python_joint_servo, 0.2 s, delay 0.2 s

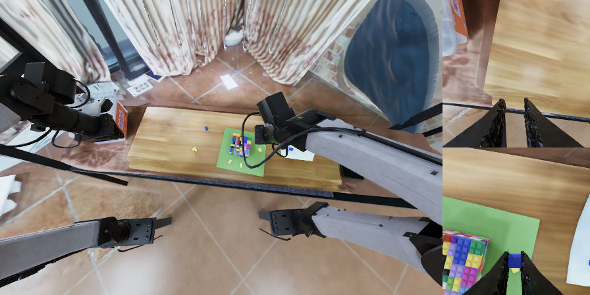R joints 26 84 53 -37 14 24, 310 -211 82, 44 -7 -89, -4 -100 6, 14. L joints 4 86 71 -63 8 -3, 304 311 135, 22 -12 -97, 8 -99 14, 21. Camera 60 -23 555, 40 -4 -92, -5 -100 2
right.servo_j([0.445, 1.463, 0.926, -0.638, 0.253, 0.413])
right.gripper.move(0.014)
left.servo_j([0.067, 1.494, 1.239, -1.099, 0.132, -0.055])
left.gripper.move(0.021)

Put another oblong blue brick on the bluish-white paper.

right.servo_j([0.179, 1.298, 0.798, -0.578, 0.091, 0.134])
right.gripper.move(0.007)
left.gripper.move(0.022)
